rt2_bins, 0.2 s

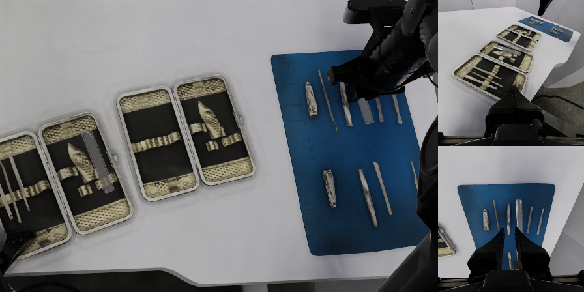R 370 -425 51, 2 -2 -100, 10 -99 2, 21. L 171 29 18, 49 -63 -60, -73 -68 11, 0. Camera 2 -13 851, 32 -23 -92, -6 -97 22

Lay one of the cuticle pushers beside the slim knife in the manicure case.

0 130 118 126 128 128 127 204 128 128 128 128 128 128 255
